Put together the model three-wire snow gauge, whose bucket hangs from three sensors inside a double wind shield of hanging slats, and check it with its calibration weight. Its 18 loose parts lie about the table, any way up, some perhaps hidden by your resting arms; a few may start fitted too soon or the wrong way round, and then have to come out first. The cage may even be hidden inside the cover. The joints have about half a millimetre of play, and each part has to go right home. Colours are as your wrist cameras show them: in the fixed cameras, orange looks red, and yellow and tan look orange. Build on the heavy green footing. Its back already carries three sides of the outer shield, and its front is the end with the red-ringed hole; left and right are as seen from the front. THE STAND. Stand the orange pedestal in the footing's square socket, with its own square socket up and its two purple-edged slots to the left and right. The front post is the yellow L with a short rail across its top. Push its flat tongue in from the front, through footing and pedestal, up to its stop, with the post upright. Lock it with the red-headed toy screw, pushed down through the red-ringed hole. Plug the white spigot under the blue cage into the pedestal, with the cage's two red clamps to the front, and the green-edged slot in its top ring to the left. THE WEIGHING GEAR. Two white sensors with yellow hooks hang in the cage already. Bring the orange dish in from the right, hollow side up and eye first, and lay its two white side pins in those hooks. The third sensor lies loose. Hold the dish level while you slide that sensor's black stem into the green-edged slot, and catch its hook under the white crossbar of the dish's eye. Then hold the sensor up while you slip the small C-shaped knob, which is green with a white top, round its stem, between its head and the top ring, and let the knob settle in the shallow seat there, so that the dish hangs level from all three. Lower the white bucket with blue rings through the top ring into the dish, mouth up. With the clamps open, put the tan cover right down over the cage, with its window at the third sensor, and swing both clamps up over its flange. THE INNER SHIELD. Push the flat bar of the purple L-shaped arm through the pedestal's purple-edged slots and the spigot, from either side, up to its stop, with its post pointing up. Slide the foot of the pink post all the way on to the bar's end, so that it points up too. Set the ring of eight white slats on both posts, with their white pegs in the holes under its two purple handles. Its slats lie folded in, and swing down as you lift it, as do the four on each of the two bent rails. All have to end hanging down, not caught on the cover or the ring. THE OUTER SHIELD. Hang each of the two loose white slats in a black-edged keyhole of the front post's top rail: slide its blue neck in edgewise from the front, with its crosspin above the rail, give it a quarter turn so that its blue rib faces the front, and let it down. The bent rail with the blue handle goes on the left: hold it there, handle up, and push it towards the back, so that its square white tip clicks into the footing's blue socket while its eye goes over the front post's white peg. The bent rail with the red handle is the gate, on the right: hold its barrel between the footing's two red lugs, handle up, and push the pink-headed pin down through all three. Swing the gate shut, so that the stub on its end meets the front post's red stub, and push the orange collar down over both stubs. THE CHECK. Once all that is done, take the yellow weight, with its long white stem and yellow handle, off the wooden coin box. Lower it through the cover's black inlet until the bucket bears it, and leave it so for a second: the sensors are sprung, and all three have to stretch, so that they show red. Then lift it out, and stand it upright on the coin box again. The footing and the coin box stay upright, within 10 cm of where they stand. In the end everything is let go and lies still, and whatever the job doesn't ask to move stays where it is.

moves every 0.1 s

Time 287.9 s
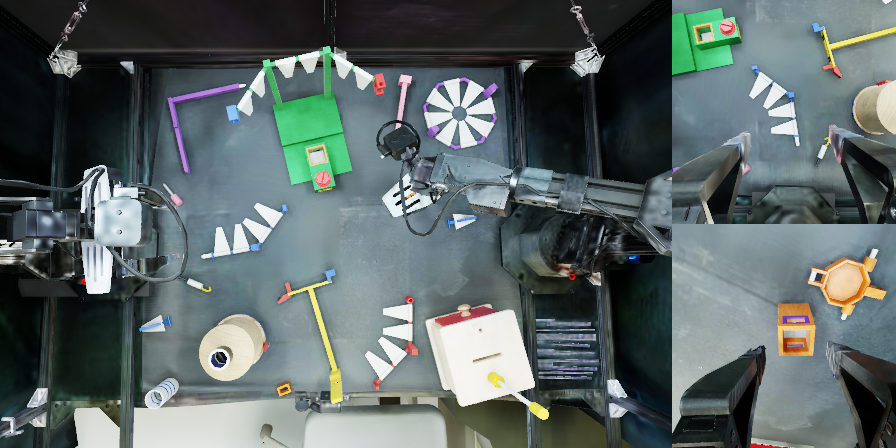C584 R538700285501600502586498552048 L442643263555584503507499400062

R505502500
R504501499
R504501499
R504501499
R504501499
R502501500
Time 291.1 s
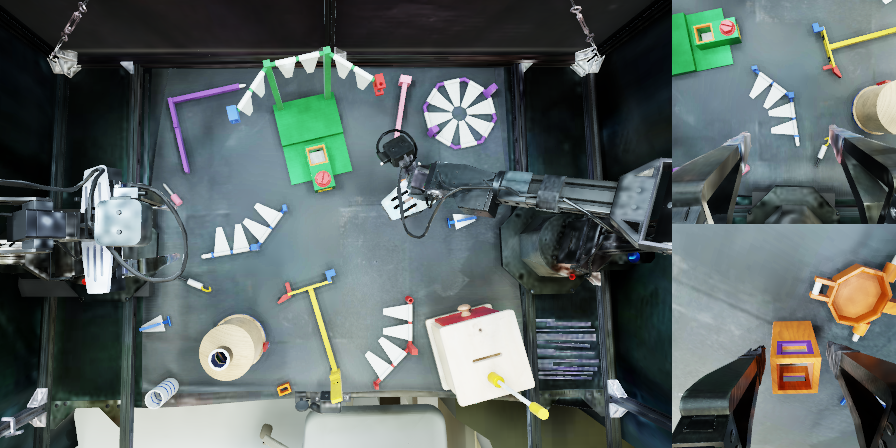C584 R540711284501600502586498551048 L442643263555584503507499400062

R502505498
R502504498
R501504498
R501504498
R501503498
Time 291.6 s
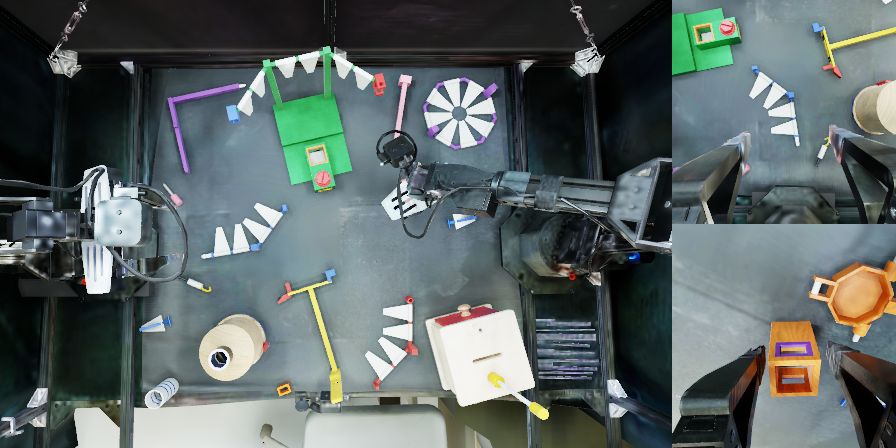C584 R540712284502600501586498551048 L442643263555584503507499400062

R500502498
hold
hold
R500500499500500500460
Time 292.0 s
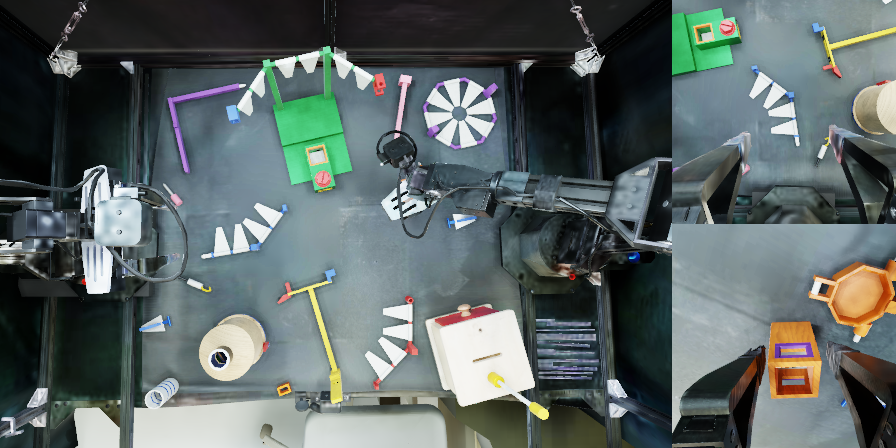C584 R540713284502600501586498550041 L442643263555584503507499400062

R500500499500500500460
R500500499500500500467
R499499499500500500469
R500499500500500500469
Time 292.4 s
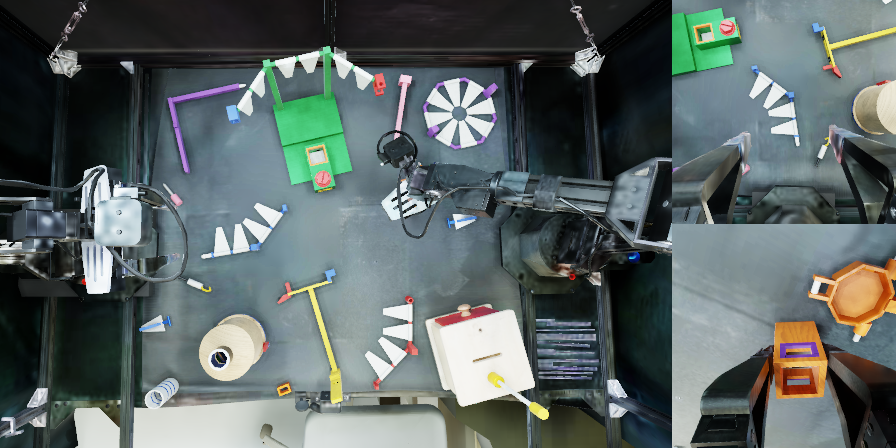C584 R540713284502600501587498550032 L442643263555584503507499400062

R500499500500500500470
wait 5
L502504504504501504500
L505509507508502508500
L507510508510503510500
L508509508511504510500
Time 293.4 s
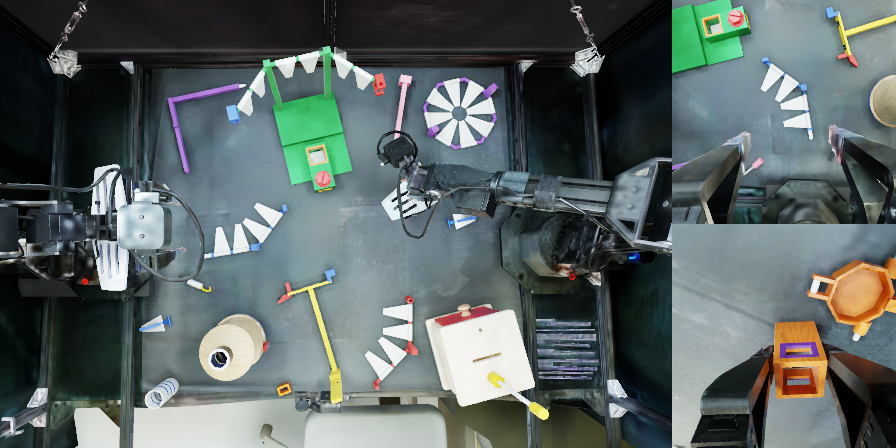C584 R540713284502600501587497550032 L443646266547588510504509400062

L508509509512504510500
L508507508511504509500
L509506508511505509500
L510506509513505510500
